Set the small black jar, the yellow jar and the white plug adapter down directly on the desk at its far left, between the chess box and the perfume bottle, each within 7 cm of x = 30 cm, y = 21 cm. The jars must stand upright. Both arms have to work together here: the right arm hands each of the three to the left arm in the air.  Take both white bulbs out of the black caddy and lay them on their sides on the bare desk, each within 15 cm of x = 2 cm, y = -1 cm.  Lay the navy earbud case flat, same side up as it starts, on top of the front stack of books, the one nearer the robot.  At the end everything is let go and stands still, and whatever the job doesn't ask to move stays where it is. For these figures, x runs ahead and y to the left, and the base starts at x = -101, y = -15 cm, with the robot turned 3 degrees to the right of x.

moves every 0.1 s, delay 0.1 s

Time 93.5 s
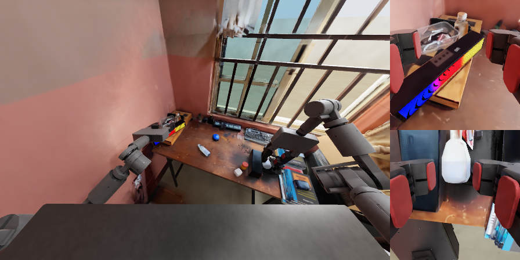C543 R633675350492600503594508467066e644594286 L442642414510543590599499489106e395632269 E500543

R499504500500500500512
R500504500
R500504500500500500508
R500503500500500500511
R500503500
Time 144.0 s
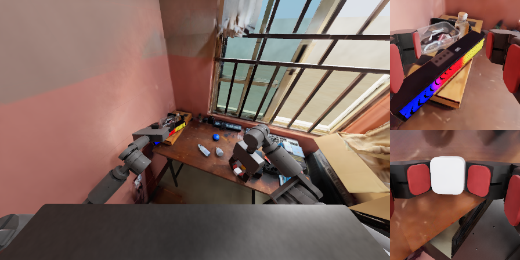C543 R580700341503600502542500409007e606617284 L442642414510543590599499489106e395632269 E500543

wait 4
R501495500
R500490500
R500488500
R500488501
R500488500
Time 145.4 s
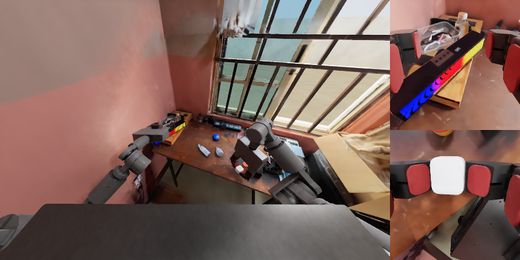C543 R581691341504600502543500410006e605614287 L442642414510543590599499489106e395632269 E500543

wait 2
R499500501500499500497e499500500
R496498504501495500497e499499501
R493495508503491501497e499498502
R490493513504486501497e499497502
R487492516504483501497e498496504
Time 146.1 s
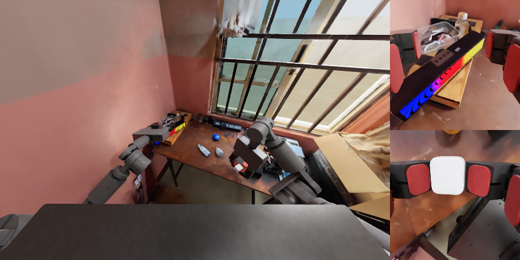C543 R579690343502600504551502414006e605614287 L442642414510543590599499489106e395632269 E500543

R484490518505480500497e498495505
R481488519506477500497e498495505
R479486520507474500497e498495505
R478484522507473500497e498495505
R476483522508472499497e497494505
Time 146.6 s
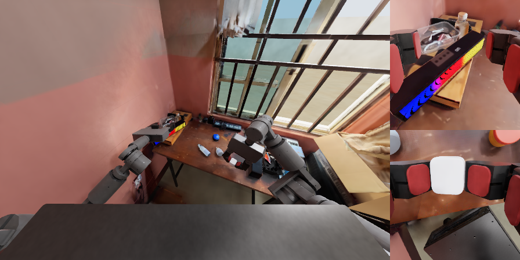C543 R570684353498599515581510443006e604612289 L442642414510543590599499489106e395632269 E500543

R475481522509471498497e498494505
R475482519509472498497e498494505
R474481519509472497497e498494505
R476481517509473496497e497493505
R477481516509474496497e498494504
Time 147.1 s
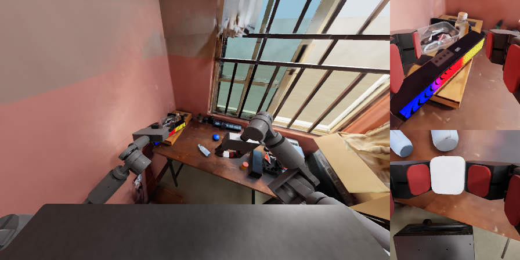C543 R557674364491596528599511494006e603608292 L442642414510543590599499489106e395632269 E500543

R478483513508477496497e498495504
R480485511507479497497e498495504
R482486509506482497497e499496503
R486489507506486497497e499497502
R489492506505489498497e499498501
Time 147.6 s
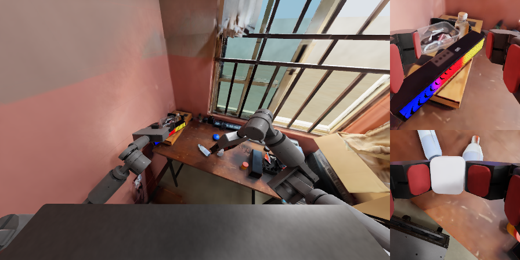C543 R546666370485592536594502533006e602606294 L442642414510543590599499489106e395632269 E500543

R494495504502493499497e499498501
R498498501e499498501
hold
hold
hold
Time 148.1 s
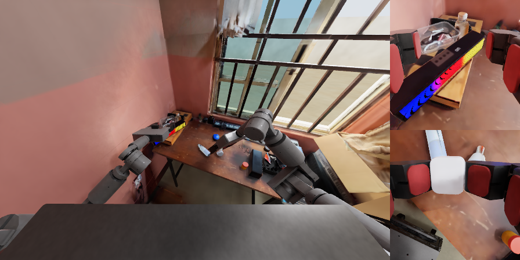C543 R544664371484592537591500541006e602605294 L442642414510543590599499489106e395632269 E500543

hold
B505499498
B510497495
B514496493
B518495491
B519495490
B520496490
B520496490
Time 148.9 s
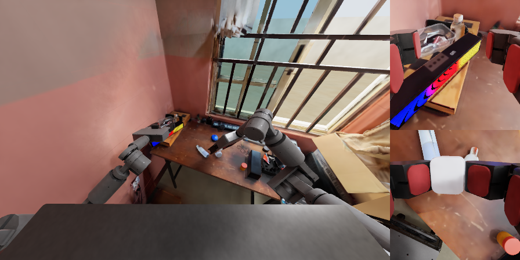C543 R543663375483592537591500543006e602604299 L440641416509543590600499491106e396631270 E500543

B520496490
B520495490
B520495489
B520495489
B520496489
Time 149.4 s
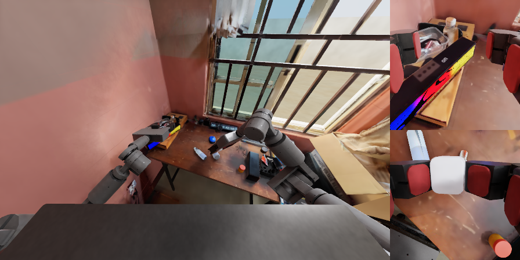C543 R542662375483592537590500543006e601603300 L438640416508543590600499491106e395630270 E500543

B520496489
B520496490
B520496490
B520495490
B520495489
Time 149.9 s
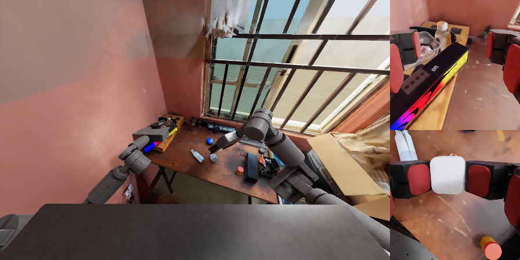C543 R543664373483592537591500542006e602605297 L440642415509543590599499490106e395631269 E500543

B520495489
B520495489
B520496489
B520496490
B520496490
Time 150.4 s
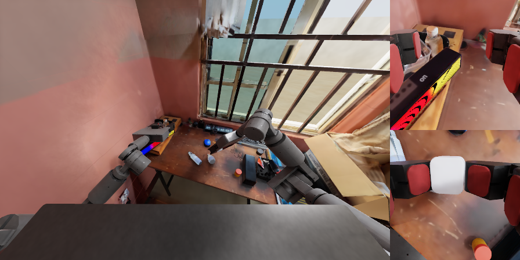C543 R544663373483592537591500542006e603604297 L441641415509543590600499490106e396631269 E500543

B520496490
B520496489
B520496489
B520495489
B520495489
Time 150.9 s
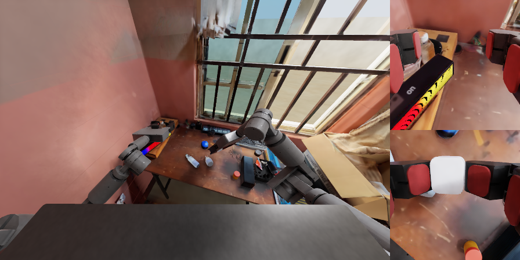C543 R546662374483592537591500542006e605603297 L444640416510543590599499490106e398630270 E500543

B520495490
B520496490
B520496490
B520496489
B520496489
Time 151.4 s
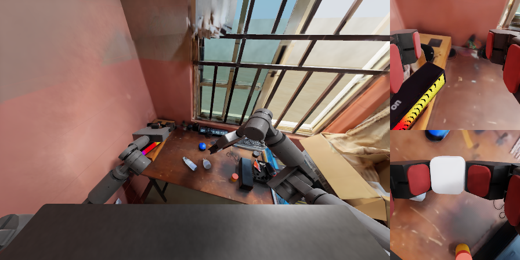C543 R543663375483592537591500542006e602604299 L440641416509543590600499490106e395631271 E500543

B520496489
B520495489
B520495490
B520495490
B519495489
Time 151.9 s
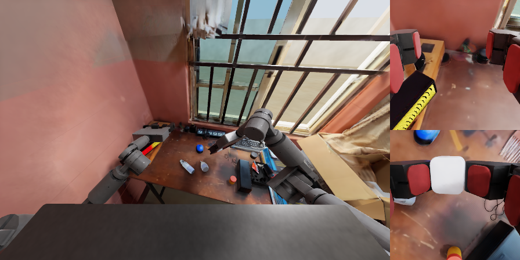C543 R542666373483592537591500542006e601607296 L440644414509543590600499490106e395634269 E500543

B519496489
B519496489
B520496490
B520495490
B520495490
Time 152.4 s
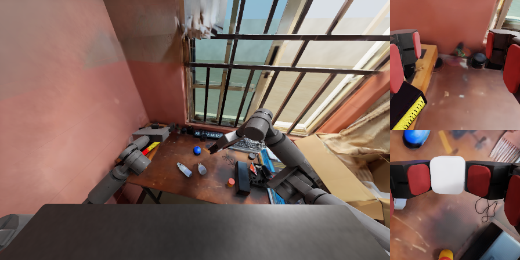C543 R544666373483592537591500542006e604607297 L441644414509543590600499491106e397634268 E500543

B520495489
B520495489
B520495489
B520495490
B520495490
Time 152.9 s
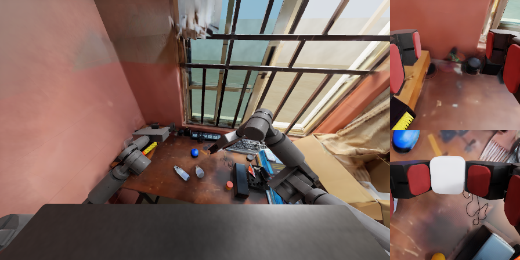C543 R546663375484592537591500541006e604604298 L443641417510543590599499490106e397631272 E500543

B519495490
B519495490
B519494489
B519494489
B520494489
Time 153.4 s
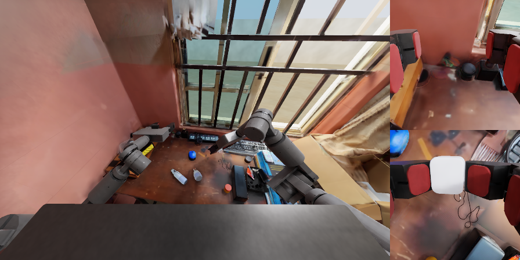C543 R547659372483592537591500542006e606600295 L445637414509543590599499490106e399627268 E500543

B520494489
B520494490
B520494490
B519494489
B514495492
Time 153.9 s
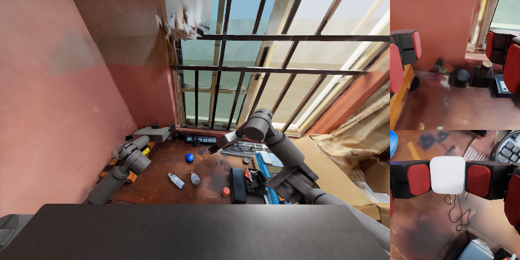C542 R545661379483592537591500542006e604602302 L442639421510543590599499490106e397629275 E500543

B510496495
B505497497
hold
hold
hold
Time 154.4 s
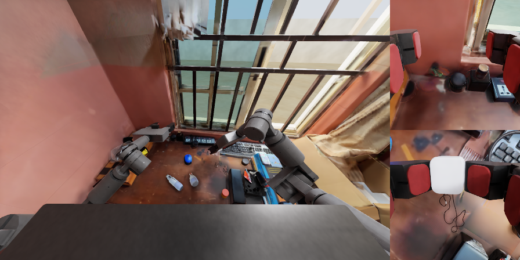C543 R544661374483592537591500542007e603602298 L442639416509543590599499490106e396629271 E500543

hold
L505501499500502501500e500500499
L519504496501507504500e496501497
L538508491502514507500e490502494
L554513484503521509500e485503491
L566516474505526511500e480503487
L573517463507529511500e477503486
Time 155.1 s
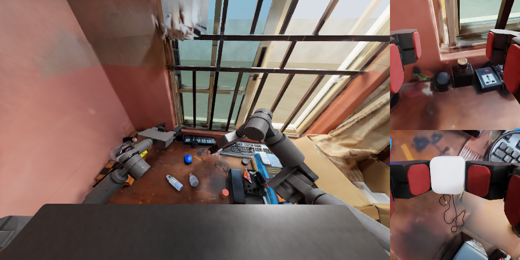C543 R544661374483592537591500542007e603602298 L459642411526541587593512466106e391630268 E500543

L576516451508530510500e476502485
L575516440509531508500e475501484
L569511434509529506500e475499484
L560507431510526503500e476498486
L550502433510523501500e477497486
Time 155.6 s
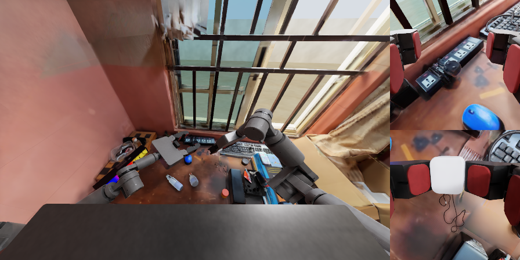C543 R544661374483592537591500542007e603602298 L498649382564534569560534427106e379630260 E500543

L538500438509520500500e480497487
L528495449507515498500e484497490
L518495463505510498500e488497493
L510497478503506499500e493498496
L504499492e498499498
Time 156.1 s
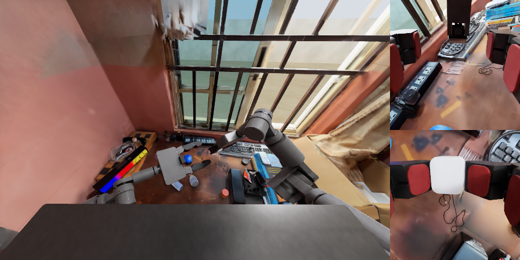C543 R544661374483592537591500542007e603602298 L514648355582525551538544418106e370629255 E500543

hold
hold
hold
hold
L505501503
L510503506
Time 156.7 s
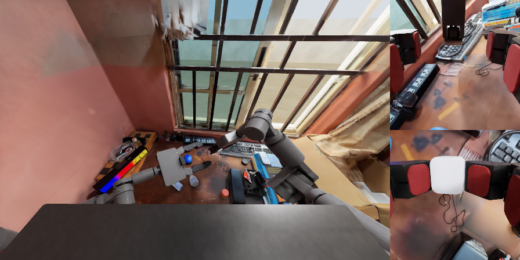C543 R544661374483592537591500542007e603602298 L515648354583525550537544418106e370629255 E500543

L507502504
L507501504
L510502506
L507501504
L507501504
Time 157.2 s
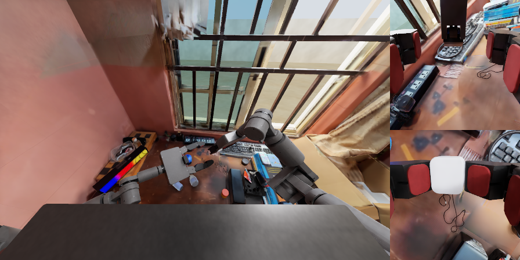C543 R544661374483592537591500542007e603602298 L519650357583525550537544418106e374630257 E500543

L510503506
L507501504
L507501504
L510503507
L507501505
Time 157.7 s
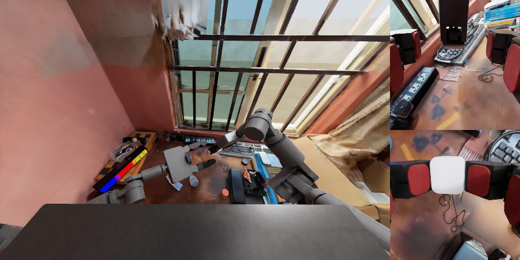C543 R544661374483592537591500542007e603602298 L523651359583525550537544418106e378631259 E500543

L507500504
L510502506e513503501
L507501504e511503499
L508501504
L510503506
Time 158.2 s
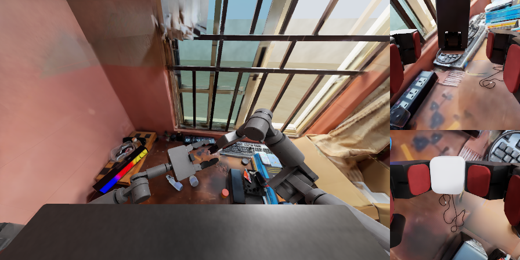C543 R544661374483592537591500542007e603602298 L528652362583524550537544418106e384631261 E500543

L507502504
L507501505
L510503506
L507501504
L507500505
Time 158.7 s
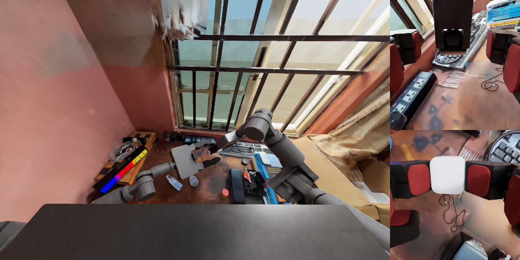C543 R544661374483592537591500542007e603602298 L532654364583525550537544418106e388632263 E500543

L510502507
L507501504
L506501504e510501499
L508502505e512501500
L508502504
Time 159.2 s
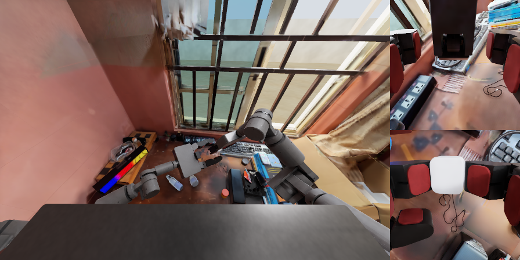C543 R544661374483592537591500542007e603602298 L536654367583524550537544418106e392632264 E500543

L507501504
L507501504
L507501504
L505501503
L504501503
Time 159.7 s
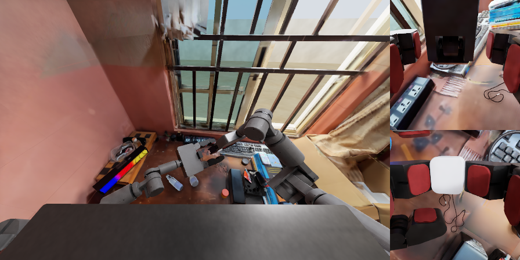C543 R544661374483592537591500542007e603602298 L540656368583525550536544418106e397631266 E500543

L505501503
L505500503
L503500502501500500476
L502500502501500500476
L502500502500500500489
